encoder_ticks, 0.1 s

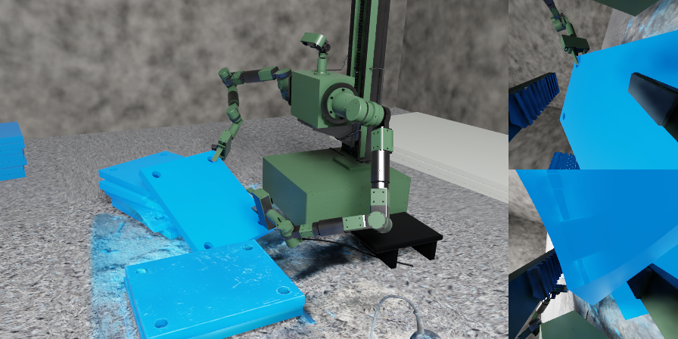R joints -19 32 -18 -126 -1 31 143, 424 -252 253, 62 58 -53, -10 -61 -79, 60. L joints 72 60 -36 -81 38 -47 11, 357 106 199, 10 -99 -1, -26 -2 -96, 83. Camera 938 1742 965, -32 -88 -34, -94 34 0
1835,2412,1845,609,2042,2405,3678,60,2872,2732,1635,1123,2484,1516,2171,83

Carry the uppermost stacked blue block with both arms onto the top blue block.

1826,2412,1851,609,2035,2406,3681,41,2872,2732,1635,1123,2484,1516,2171,83
